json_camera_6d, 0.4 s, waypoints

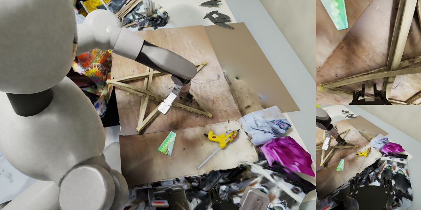R 201 251 581, 35 -32 88, 90 38 -22, 69. L 129 -34 1045, 12 35 93, -78 -54 30, 27. Camera 911, 0 -50 -87
{"right": {"position": [0.201, 0.251, 0.581], "rotation": [0.266, -0.865, -0.425, 0.898, 0.383, -0.217], "gripper": 0.069}, "left": {"position": [0.129, -0.034, 1.045], "rotation": [-0.610, 0.765, -0.209, -0.784, -0.542, 0.302], "gripper": 0.027}}

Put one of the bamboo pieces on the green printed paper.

{"right": {"position": [0.201, 0.251, 0.581], "rotation": [0.266, -0.865, -0.425, 0.898, 0.383, -0.217], "gripper": 0.069}, "left": {"position": [0.128, -0.027, 1.054], "rotation": [-0.605, 0.765, -0.220, -0.788, -0.534, 0.307], "gripper": 0.027}}
